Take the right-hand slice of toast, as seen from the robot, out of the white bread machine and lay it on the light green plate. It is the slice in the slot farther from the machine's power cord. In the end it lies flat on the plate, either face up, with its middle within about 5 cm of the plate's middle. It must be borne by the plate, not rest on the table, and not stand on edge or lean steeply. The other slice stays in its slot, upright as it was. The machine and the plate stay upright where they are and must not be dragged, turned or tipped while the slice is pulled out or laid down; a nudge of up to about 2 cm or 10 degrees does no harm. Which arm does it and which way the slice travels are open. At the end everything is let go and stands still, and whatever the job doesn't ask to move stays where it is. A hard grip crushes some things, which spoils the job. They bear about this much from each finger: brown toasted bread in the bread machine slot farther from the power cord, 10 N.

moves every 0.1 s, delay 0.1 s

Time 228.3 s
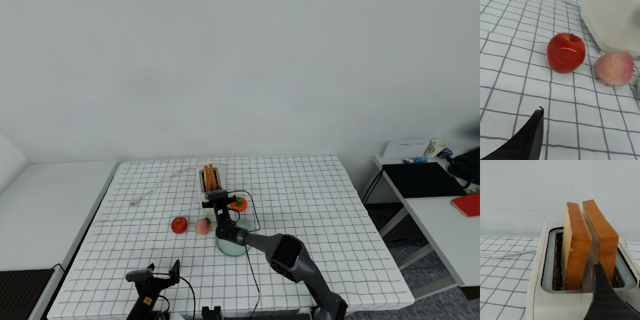C546 R467687390474513596597505525029 L424704316509541591597474502100

R501500502
hold
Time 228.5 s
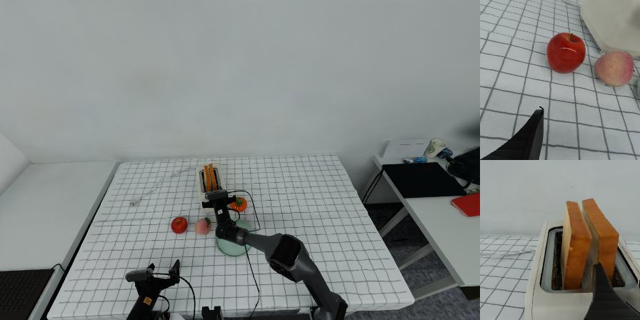C546 R467688391475513596597505525029 L424704316509541591597474502100

hold
hold
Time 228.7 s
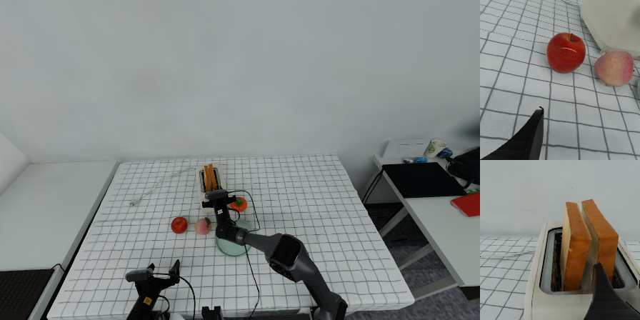C546 R467687391475513596597505525029 L424704316509541591597474502100

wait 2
R499501503
R498502506
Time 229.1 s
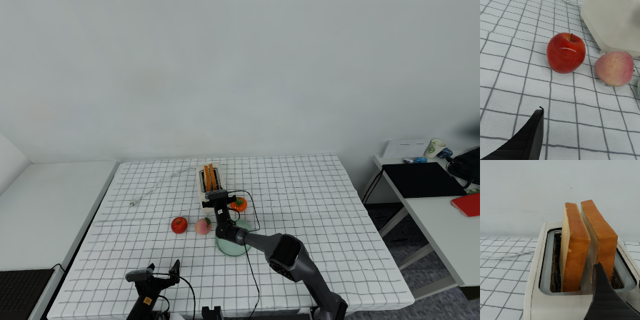C546 R467687391475513596597505524029 L424704316509541591597474502100

R497503509
R496504510
